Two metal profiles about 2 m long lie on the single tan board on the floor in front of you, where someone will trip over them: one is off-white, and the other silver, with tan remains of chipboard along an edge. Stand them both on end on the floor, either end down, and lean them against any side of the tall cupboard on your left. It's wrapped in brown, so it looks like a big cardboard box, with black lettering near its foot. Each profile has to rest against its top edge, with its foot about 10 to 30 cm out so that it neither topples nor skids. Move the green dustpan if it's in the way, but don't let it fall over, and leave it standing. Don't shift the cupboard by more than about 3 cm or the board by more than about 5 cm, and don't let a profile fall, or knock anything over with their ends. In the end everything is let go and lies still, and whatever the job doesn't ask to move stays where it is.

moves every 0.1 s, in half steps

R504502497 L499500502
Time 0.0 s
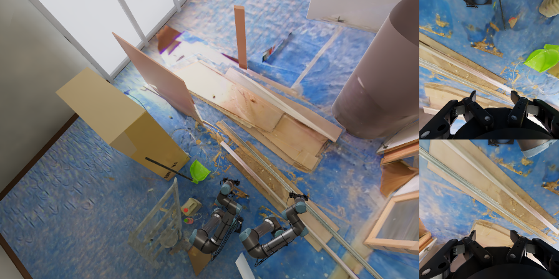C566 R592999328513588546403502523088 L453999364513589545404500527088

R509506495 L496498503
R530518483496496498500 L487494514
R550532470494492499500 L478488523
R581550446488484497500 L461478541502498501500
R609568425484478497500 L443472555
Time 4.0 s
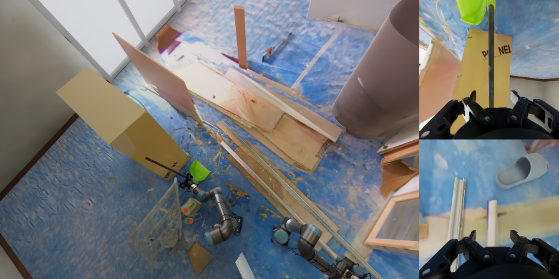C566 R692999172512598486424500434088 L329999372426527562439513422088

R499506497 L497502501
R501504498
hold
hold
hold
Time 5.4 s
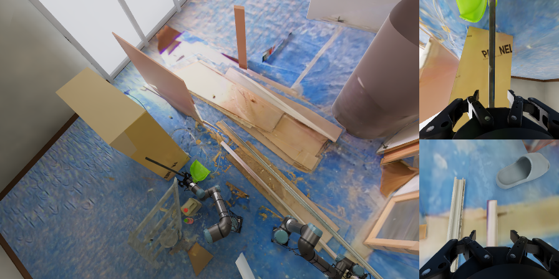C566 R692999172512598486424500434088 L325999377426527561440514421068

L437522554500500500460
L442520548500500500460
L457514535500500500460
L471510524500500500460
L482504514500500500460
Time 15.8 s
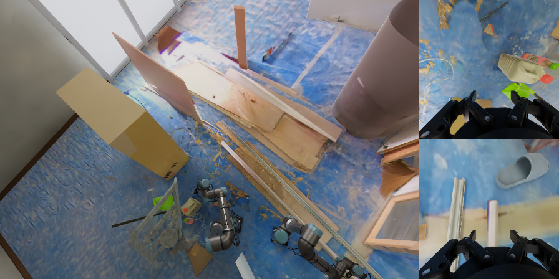C566 R692999172512598486424500434088 L365999351459591504455484412088

L726564528485522466500
L729562522485522466500
L730562514486520469500
L733560509487520472500
L734558503489518472500
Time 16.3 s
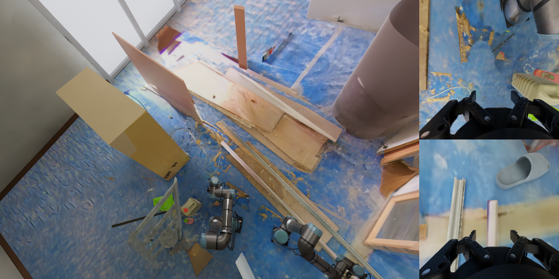C566 R692999172512598486424500434088 L400999355476597501443487419088

L734556496490516475500
L735554490490516475500
L736552484491514478500
L734552479492514480500
L736550475492512480500
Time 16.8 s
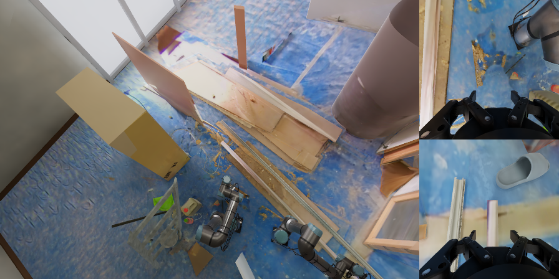C566 R692999172512598486424500434088 L435999354488599498435490424088

L736548470493512481500
L736546466493510483500
L736544460493510483500
L735542457494510484500
L734542450493508486500
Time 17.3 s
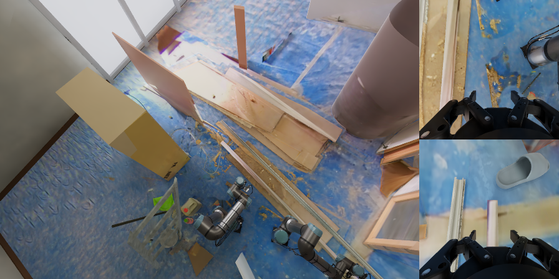C566 R692999172512598486424500434088 L471999350497600495431494428088

L733540447495508487500
L733538443494508488500
L733538438496508489500
L733534434496506489500
L732532431496506489500
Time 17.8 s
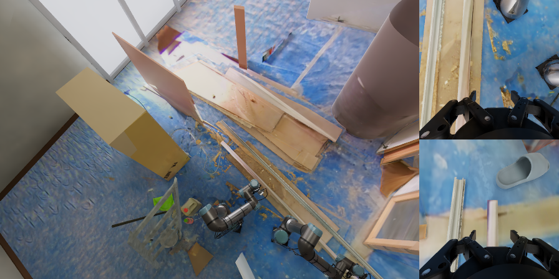C566 R692999172512598486424500434088 L506999341502600492427496431088

L731532424496506489500
L728532421498506490500
L727534413497504492500
L725534410497504492500
L716540406497504492500
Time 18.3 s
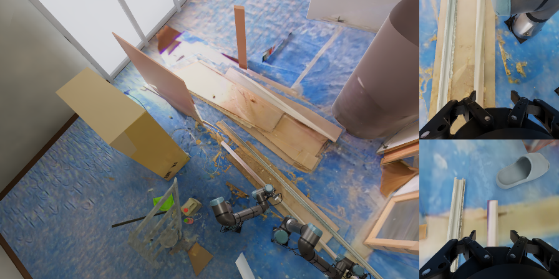C566 R692999172512598486424500434088 L540999330506599490426498433088

L707546401499504493500
L671556411498502495500
L638566424
L592558446
L557548465
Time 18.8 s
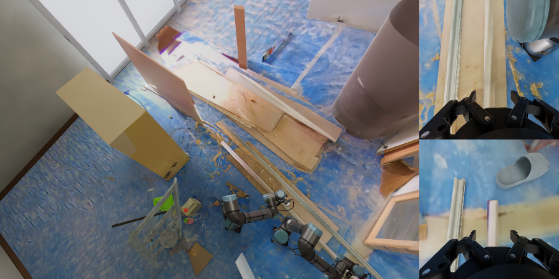C566 R692999172512598486424500434088 L563999318509599489425499434088

L532530480
L518516491
L509508495
L505504498
L504502500
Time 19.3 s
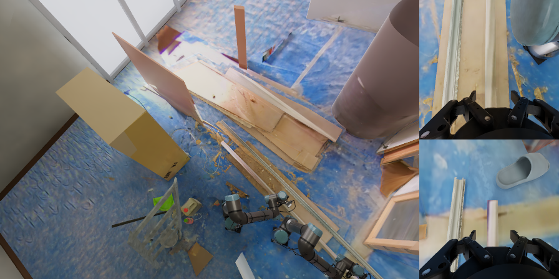C566 R692999172512598486424500434088 L566999316509599489425500434088

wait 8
R498506499 L500504500
R496510500 L499510502
R494532499 L500532504500502500500
R491554500 L501554507
R492576498500502500500 L498578508
R492592498 L498592508
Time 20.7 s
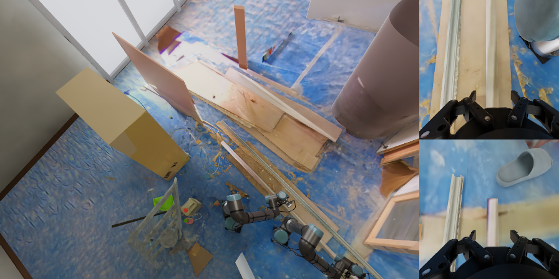C566 R692999172513598486424500434088 L567999316509599489424500435088

R494594499 L497596505
R496594498 L496594505
R496580498 L496580503
R498566499 L496568503
R498548499500500500460 L495548502500502500460
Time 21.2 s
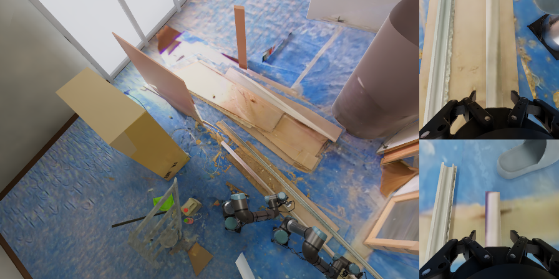C566 R691999171513598486424500435088 L568999317509599489424500435088

R498532499500500500460 L495534502500502500460
R498520499500500500460 L496520500500502500460
R498512499 L496512500
R498506499500500500460 L496508500500500500460
R498504499500500500460 L496506500500500500460
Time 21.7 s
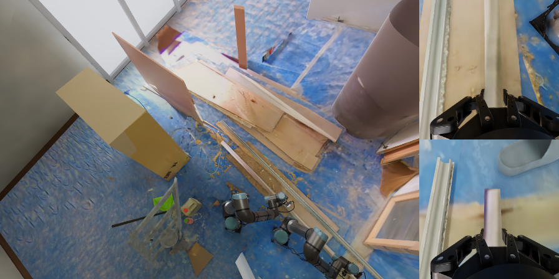C566 R691999171513598486424500435047 L567999317509599489424500436048

R500502500500500500460 L497504501500500500460
R500500500500500500460 L497502501499500502460
R500496500499500502460 L499498502499500502460
R497488501499500502460 L499494502499500502460
R497480501499500502460 L499484502501500503460
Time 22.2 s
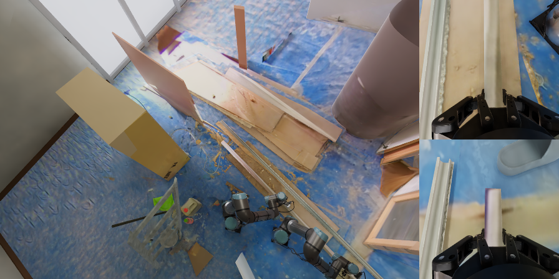C566 R691999171512598486424500435043 L567999317509599489423500436044

R497470501 L499476502
R501466503 L499470502
R504464502 L502466501
R504472500 L504472500
R504478500 L504478500
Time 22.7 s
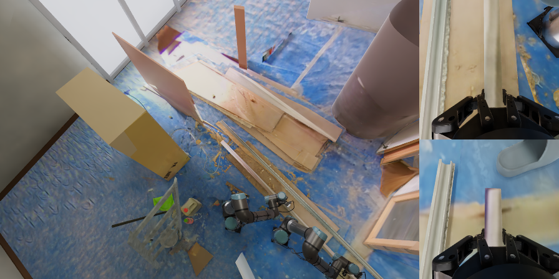C566 R690999172512598486424500435043 L566999317508599489424499436044

R504484500 L504484500
R504488500 L504488500
R503490499 L504490500
R503494499 L504492500
R501496498 L504492502
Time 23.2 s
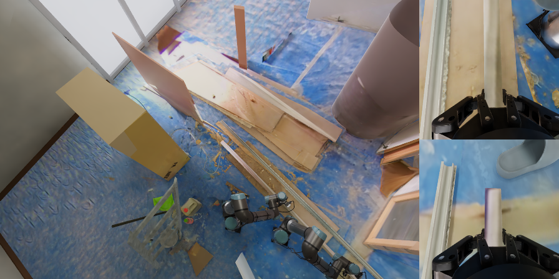C566 R691999172512598486424500435043 L566999317508599489424499436044

L504492502
L504492502
L504492502
R501496498 L504490502
R501494498 L504486502
R504486502 L507470503
R505478504502502501490 L508454506503498499490
R514468518505500503490 L517422519506498501490
R522462533509500504490 L525394532508498502490
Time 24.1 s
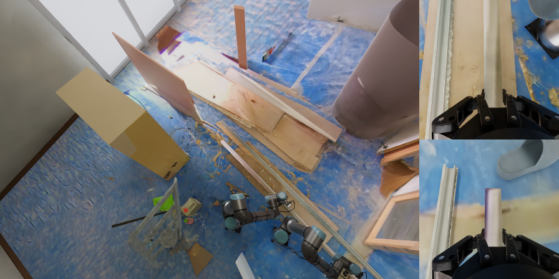C566 R691999172511598486424500435043 L567999318508599490424499435044

R532458559513500504490 L532362553514498502490
R538458582518500504490 L536338573518498504490
R537458608522500504490 L535322594521498501490
R536460630525498503490 L532310609526498501490
R530464647529498500490 L524306618527498499490
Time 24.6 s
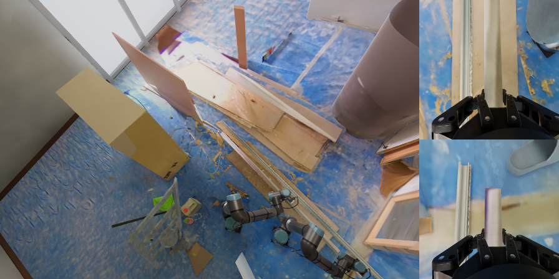C566 R696999185509599496424504435043 L572999329505600500424504435044

R524466660531498499490 L518306626529498499490
R514468671532498498490 L509306630533500496490
R508470679535500497490 L503308632534500494490
R497472683536500495490 L493310632537500493490
R488474687537500496490 L486310631537502493490
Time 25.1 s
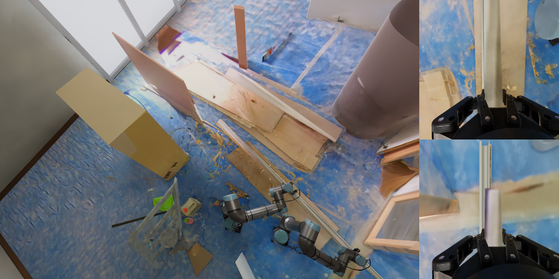C566 R699999210511599512425516436043 L573999349507598516424516436044

R479476689538502494490 L479310627537502491490
R473478691540502495490 L475312623539502492490
R468478693541502493490 L469312620540504490490
R464478696543504494490 L468314618540504490490
R460478696543504494490 L467316615540506490490
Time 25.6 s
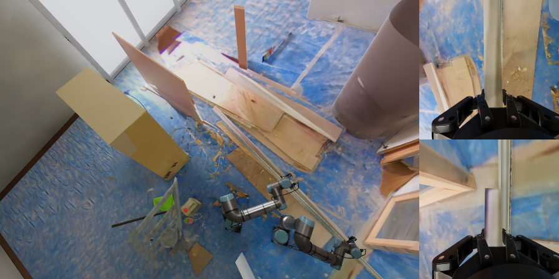C566 R696999238515594532425532442043 L569999368511593536424531442044

R458478699543506494490 L468316613542506491490
R454478699544506492490 L468316609542506491490
R453478701545508493490 L469316607543508489490
R448476701545508493490 L471316603545510490490
R447476701545508495490 L470318601544510492490
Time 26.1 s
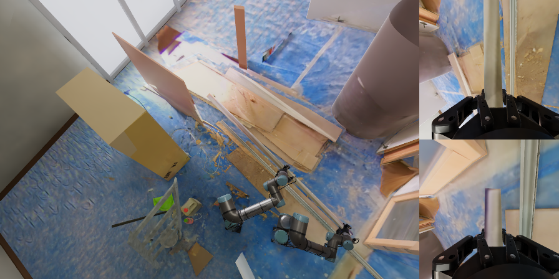C566 R690999267521584551425547454043 L565999385516582555424546454044

R442476701545510495490 L472318595545510493490
R438476699546510497490 L472318591545512495490
R435476697546512497490 L473320585545512495490
R429474695546512497490 L475320581546512496490
R425474690547514498490 L475322577546514497490
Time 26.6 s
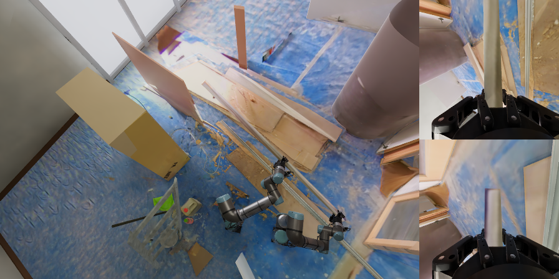C566 R681999296526569567424557471043 L560999399522566571423557471044

R421474688547514500490 L476324573547514498490
R416474686547514500490 L480324566547514500490
R410474683546516502490 L480326561548514501490
R404474678545516504490 L483326554547514503490
R397474675544516505490 L484326548549514504490
